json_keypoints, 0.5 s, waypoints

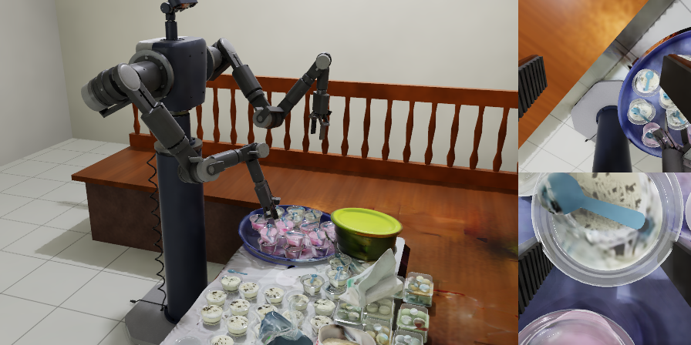R 380 82 38, 34 7 -94, 18 -98 -1, 69. L 458 406 337, -5 1 -100, 64 -76 -4, 75. Camera 936 -1681 945, -32 88 -34, 94 34 0
{"right": {"points": [339.5, 74.0, 150.5, 371.7, 125.9, 38.1, 387.9, 38.5, 37.5]}, "left": {"points": [464.3, 405.1, 456.3, 488.1, 370.3, 334.4, 427.3, 442.6, 338.6]}}

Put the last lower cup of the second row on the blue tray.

{"right": {"points": [324.3, 71.7, 150.6, 355.1, 126.7, 38.1, 372.4, 33.5, 37.2]}, "left": {"points": [463.7, 403.5, 454.4, 487.7, 368.7, 332.6, 427.0, 441.0, 336.6]}}
